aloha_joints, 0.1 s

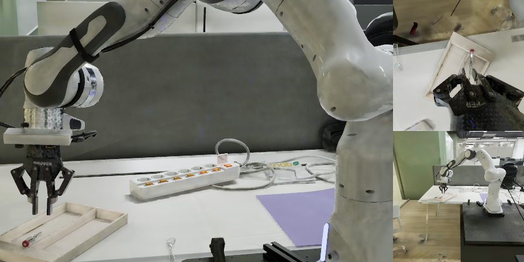R joints 41 45 16 -91 1 131 62, 362 573 86, -21 6 -98, 19 98 2, 27. Camera -945 473 582, 95 -18 -25, -18 -98 0
[0.710, 0.789, 0.283, -1.590, 0.016, 2.293, 1.075, 0.31]

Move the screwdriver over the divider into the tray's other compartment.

[0.731, 0.819, 0.264, -1.526, -0.003, 2.250, 1.102, 0.30]
